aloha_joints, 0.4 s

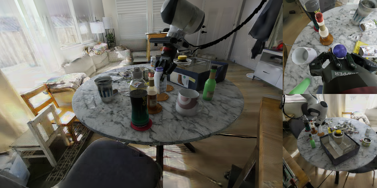R joints 5 21 -8 -120 49 134 66, 590 64 115, 9 51 -86, 96 -27 -6, 38. Camera 259 574 352, 59 -65 -47, -76 -65 -5
[0.087, 0.370, -0.140, -2.090, 0.860, 2.338, 1.155, 0.43]

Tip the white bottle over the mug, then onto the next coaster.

[0.075, 0.392, -0.117, -2.117, 0.927, 2.417, 1.040, 0.00]
